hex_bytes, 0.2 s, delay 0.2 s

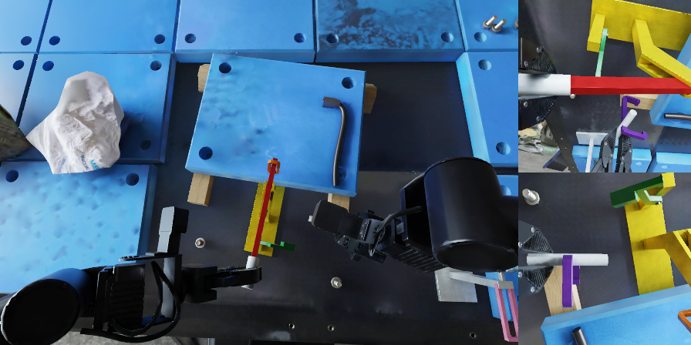R 174 644 16, -11 99 10, 37 -6 93, 14. L -36 586 -72, 69 72 1, 72 -69 0, 24. Camera 764, -4 97 24, 100 4 0

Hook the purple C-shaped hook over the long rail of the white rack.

6718CF7CE6DE76CAB6FFF7D97218CD7A3926914FFF
